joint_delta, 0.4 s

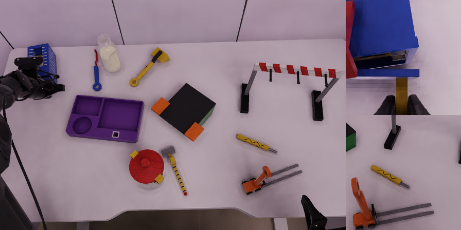R joints 1 -1 -29 4 64 -6, 99 -284 259, 86 12 -49, 13 -99 -2, 100. L joints 16 123 -81 -14 24 23, 489 418 39, 46 2 -89, 4 -100 0, 8. Camera -6 7 850, 44 2 -90, -1 -100 -3

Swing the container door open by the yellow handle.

L556495511327561856498
